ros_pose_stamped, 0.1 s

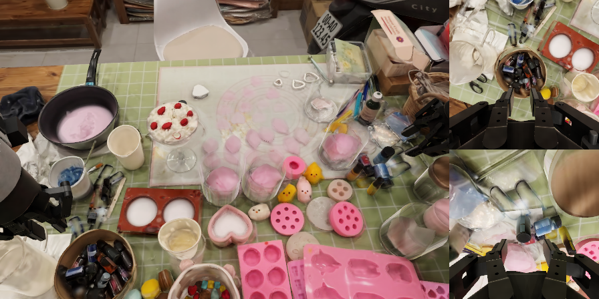R 570 -472 113, 9 39 -92, -97 23 0, 48. L 363 256 262, 0 0 -100, 36 -93 0, 24. Camera 186 0 721, 54 -4 -84, -7 -100 0
right_pose: {position: {x: 0.5696, y: -0.4722, z: 0.1132}, orientation: {x: -0.606, y: 0.768, z: 0.129, w: 0.160}}
right_gripper: {position: 0.0484}
left_pose: {position: {x: 0.3633, y: 0.2562, z: 0.2623}, orientation: {x: -0.983, y: -0.183, z: -0.001, w: 0.002}}
left_gripper: {position: 0.0235}

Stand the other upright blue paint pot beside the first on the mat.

right_pose: {position: {x: 0.5717, y: -0.4663, z: 0.0990}, orientation: {x: -0.609, y: 0.765, z: 0.132, w: 0.163}}
left_pose: {position: {x: 0.3633, y: 0.2561, z: 0.2622}, orientation: {x: -0.983, y: -0.183, z: -0.001, w: 0.002}}
left_gripper: {position: 0.0236}
